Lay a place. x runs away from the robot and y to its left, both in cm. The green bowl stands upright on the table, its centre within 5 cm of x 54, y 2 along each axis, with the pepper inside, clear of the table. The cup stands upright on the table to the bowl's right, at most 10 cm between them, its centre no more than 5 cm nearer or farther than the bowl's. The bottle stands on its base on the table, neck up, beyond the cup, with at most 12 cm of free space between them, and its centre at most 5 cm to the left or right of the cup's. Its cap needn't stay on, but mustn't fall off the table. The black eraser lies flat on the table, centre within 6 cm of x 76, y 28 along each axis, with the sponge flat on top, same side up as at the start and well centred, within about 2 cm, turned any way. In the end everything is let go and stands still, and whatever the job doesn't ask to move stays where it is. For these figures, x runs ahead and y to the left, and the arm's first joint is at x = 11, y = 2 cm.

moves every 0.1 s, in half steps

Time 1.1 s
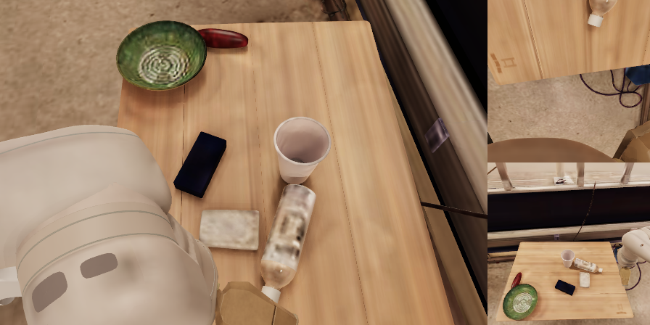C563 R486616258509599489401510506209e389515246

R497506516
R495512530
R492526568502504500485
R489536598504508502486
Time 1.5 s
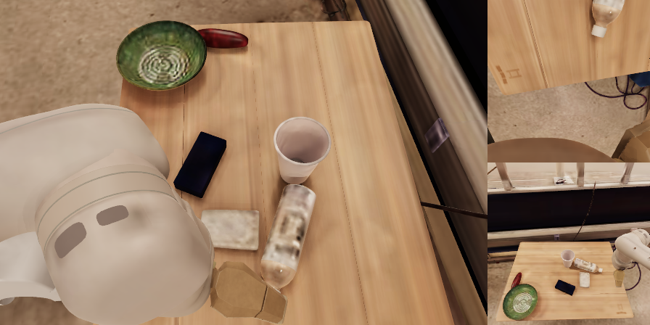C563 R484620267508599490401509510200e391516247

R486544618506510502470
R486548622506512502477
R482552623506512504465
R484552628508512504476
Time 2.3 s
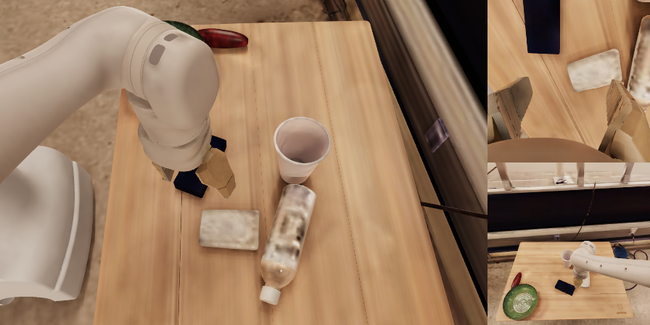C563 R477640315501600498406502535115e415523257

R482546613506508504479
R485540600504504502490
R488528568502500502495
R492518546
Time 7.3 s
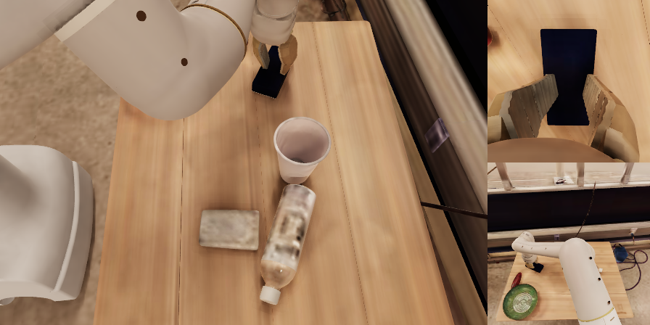C563 R512664393500600499407500538057e464556319

R500506510
R500502508
R500500508
R500500508
R500500508
R498500506
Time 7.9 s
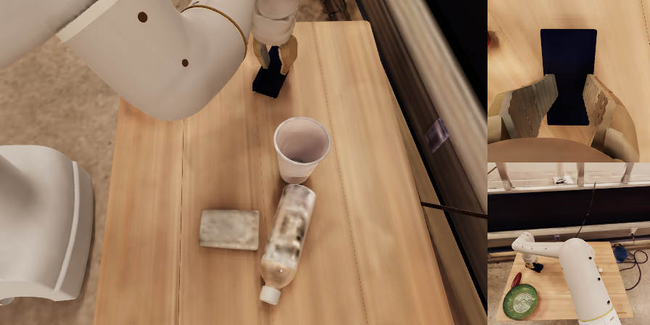C563 R513664394500600500407500538057e464557320

R498500506
R498500504
hold
R498500502502500500535
R498498502502500500535
R500484500500500500529
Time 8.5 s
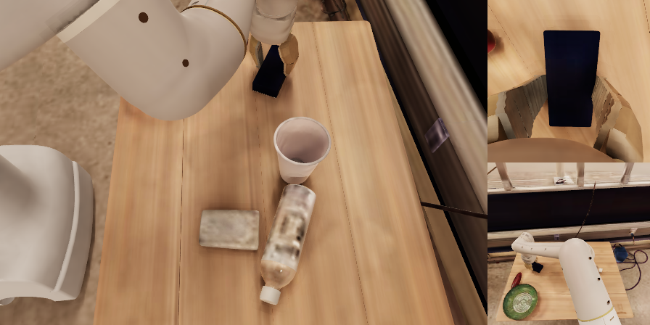C563 R512664395500600500407500537085e464556319

R502468496500500500509
R486442494504502504500
R470424489506504510500
R437426478511506524482
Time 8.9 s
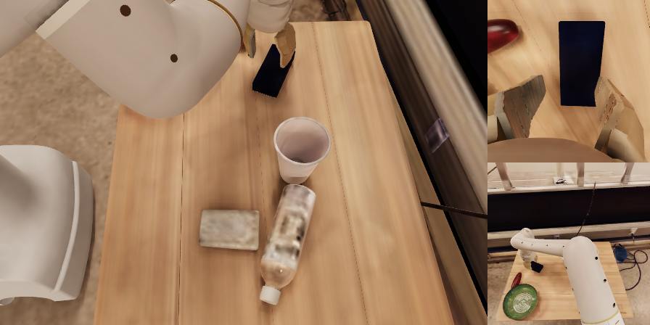C563 R508655394495600502408495538090e462552316

R407438471517506537482
R397452461519508541476
R395458462519510539485
R407476469515508533485
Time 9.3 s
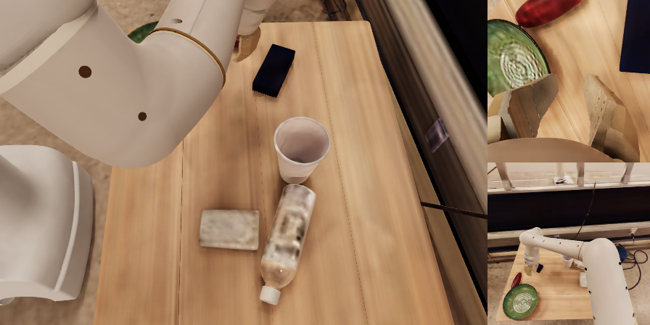C563 R484645388465592517417461539058e458550300

R419492475511506524491
R446510488506504514495
R472516495
R488510500
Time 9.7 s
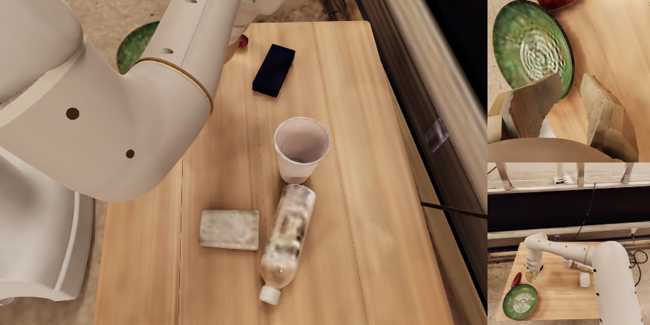C563 R475646386458588521421453539052e457552294

hold
hold
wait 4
R496512504
R490524508
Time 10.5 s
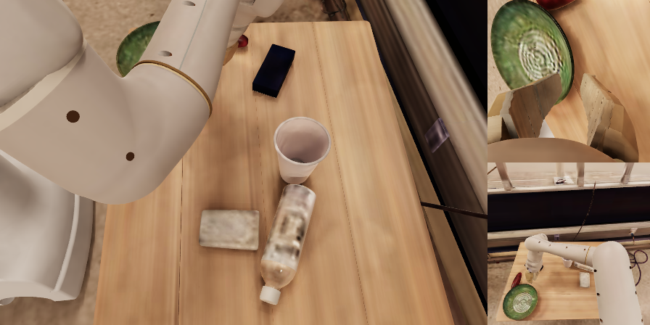C563 R474647386458588521421453540052e456552294

R476546511
R469560515
R472552513
R480538507
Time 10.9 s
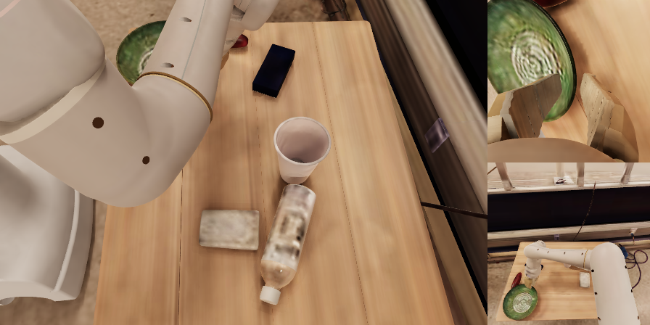C563 R469657389458588521421453540052e458557295

R490522504
R494514502
R498508500500500500460
R498508500500500500460
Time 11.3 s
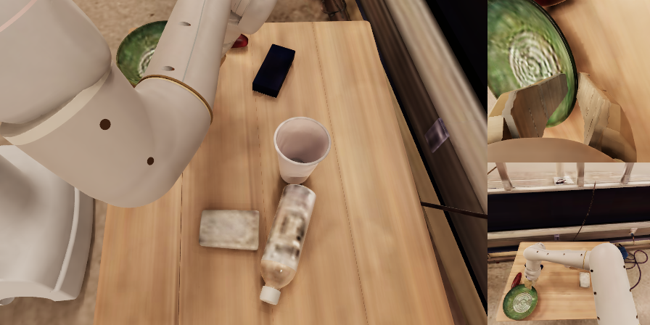C563 R468659389458588522421453539038e459558295

R498506498500500500463
R498504498500498500482
R500502498500500500494
R500502498498500502494
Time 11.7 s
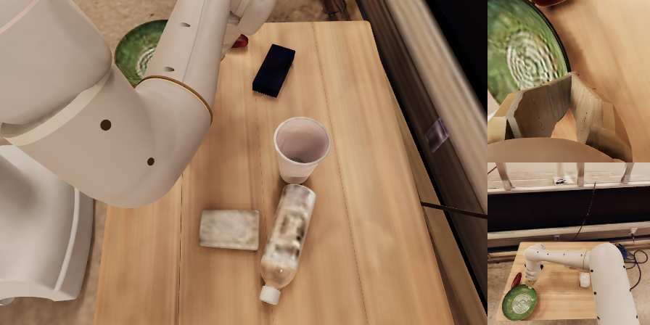C563 R468660389458588522421453539007e459558295

R500502498498500502494
hold
hold
hold
R500484498
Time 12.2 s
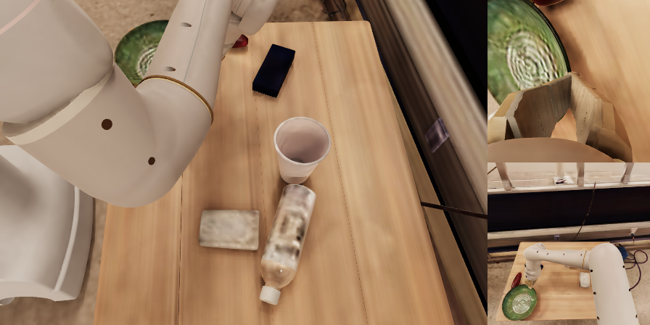C563 R468660389457588521421452540007e458558295

R500468496
R505454458502500500494
R511448422504500502495
R518460387504502506495
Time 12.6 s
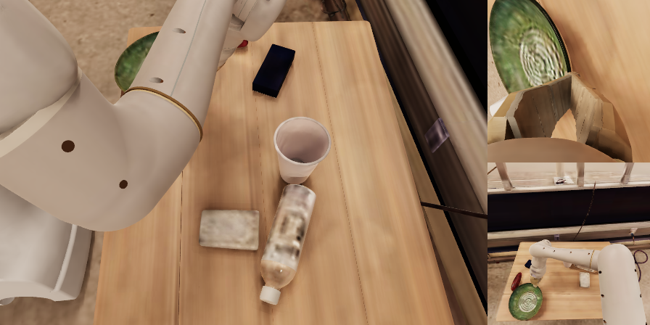C563 R469654380456588520421452539006e455555289

R518470381508502510495
R520482373508504510495
R518490371506504510495
R516500370506504510495
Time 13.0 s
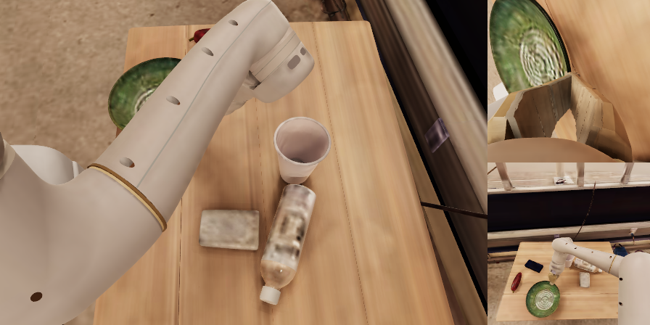C563 R472651351450583524425444536006e446554270

R516504372506504510495
R514516388504504508495
R511526410504502506495e483502469
R506530452e496500490
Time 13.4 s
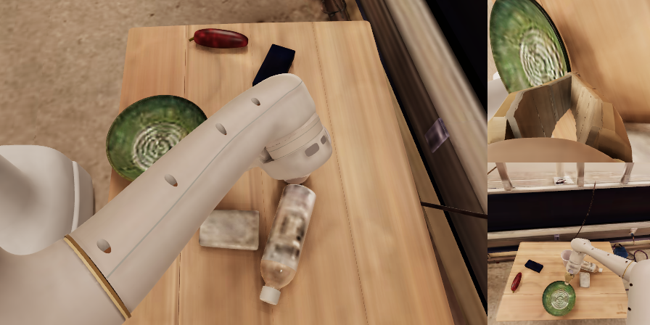C563 R474656330446580526429440536006e441557261

R505530480
R502520506
R502512506
R502504504e504492506
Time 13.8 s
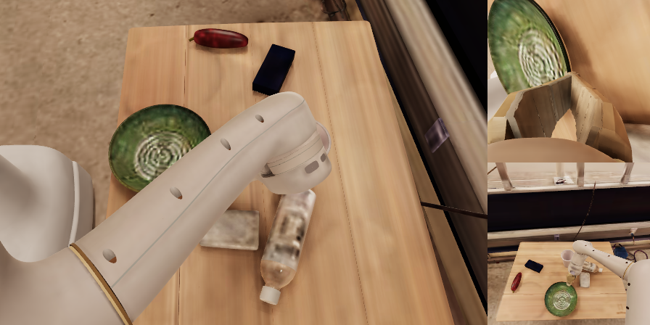C563 R475660328445579527429439536006e442558261

R502502504e502490506
hold
hold
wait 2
R502498502500500498527
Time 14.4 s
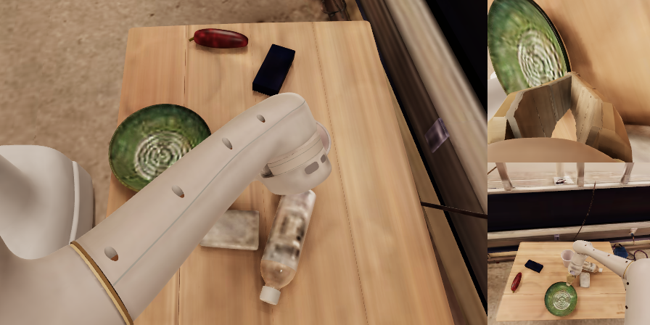C563 R475660329445579527429439536006e442557262

R502498502500500498527
R508482496500500500520
R518470491
R543442477498502496509
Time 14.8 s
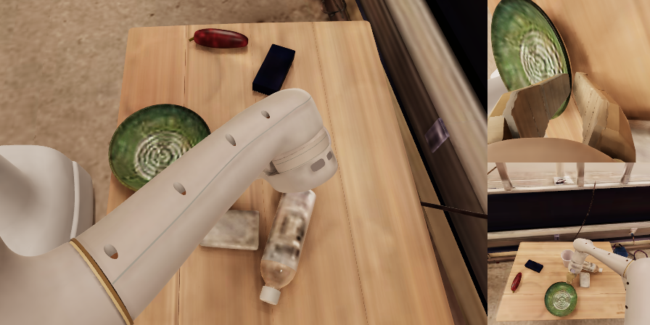C563 R478656328446580527429440536034e442554262

R561422466496502490508e495438518
R582416451489500474533e483414517
R592422439479500461529
R598422451479500457540
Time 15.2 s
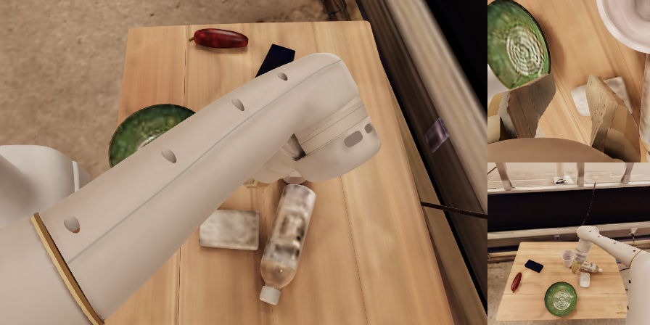C563 R494641318463591518418459540072e439541266

R599424469479500459529
R593428519479500459540
R588432559479500457532
R569450578485498467532
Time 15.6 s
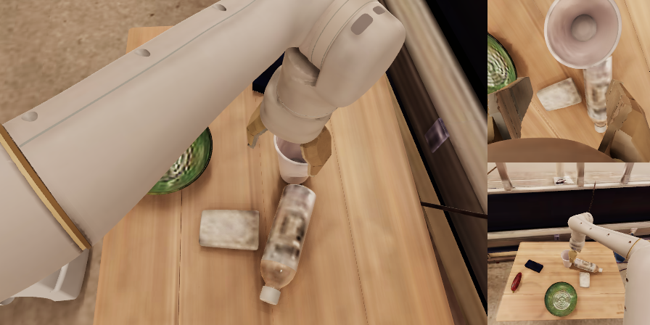C563 R513628322491600504411490545124e438530273

R557466578489498476518
R536496549494500486509
R517512527
R506514502
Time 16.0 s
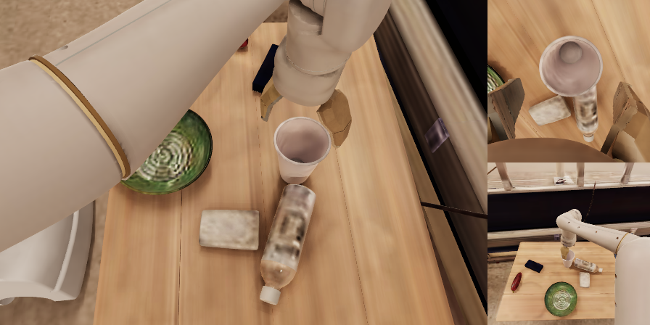C563 R520627331500600501410500544137e441529280

R502506500
hold
hold
R500514498
R500528500
